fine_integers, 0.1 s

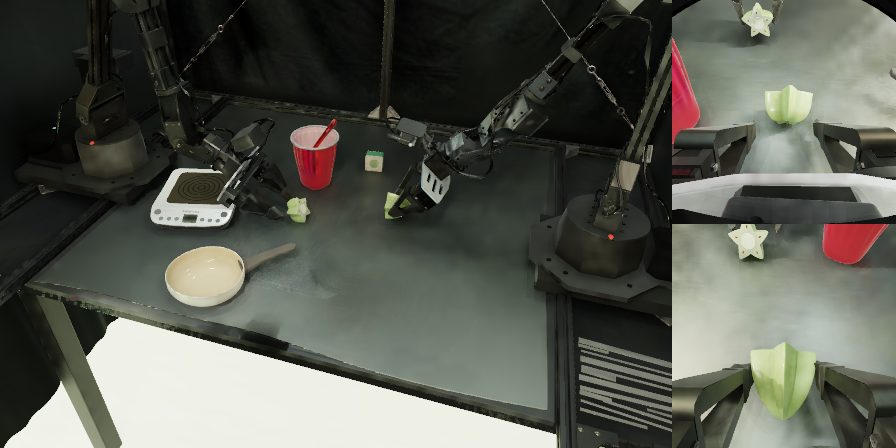R 36 -122 41, -1 70 -72, 100 3 1, 44. L -9 87 21, 2 -87 -48, -100 -1 -1, 54. Camera -789 -276 617, 76 25 -60, 31 -95 0
3612,-12250,4086,-17328,-18048,-7195,4442,-943,8732,2063,15827,-15668,9410,5366

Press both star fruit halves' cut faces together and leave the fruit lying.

3611,-12265,4076,-17321,-18051,-7194,3727,-1240,8360,2211,15505,-15349,9673,5436
